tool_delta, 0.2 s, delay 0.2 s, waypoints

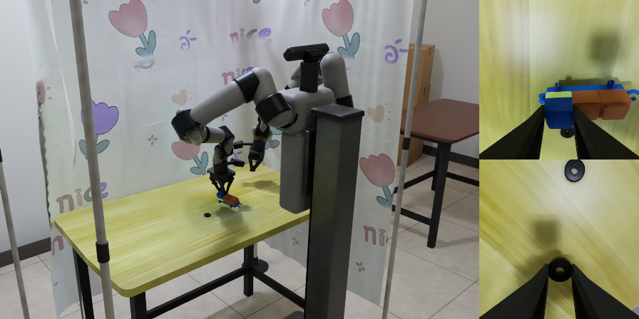R 60 776 2019, -22 98 2, 10 0 100, 24. L -66 773 1760, 7 99 12, 67 4 -74, 30. Camera 848, 0 34 94, 100 0 0

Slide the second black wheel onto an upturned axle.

R537450498500499500476 L481474494502533486470
